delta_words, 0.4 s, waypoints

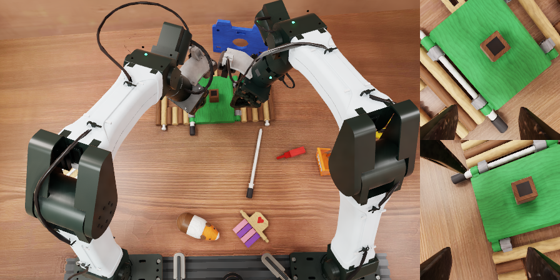R 42 667 347, -52 85 -6, 25 22 94, 59. L -64 681 350, 27 93 24, 76 -6 -65, 51. Camera 786, -4 94 33, 100 4 0

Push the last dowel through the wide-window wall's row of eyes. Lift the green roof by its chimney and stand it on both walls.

R right 43 up 17 near 50 tipnear 6 cw 32 tipright 17 close 12 L right 28 down 1 away 26 tipaway 7 cw 36 tipright 12 open 5
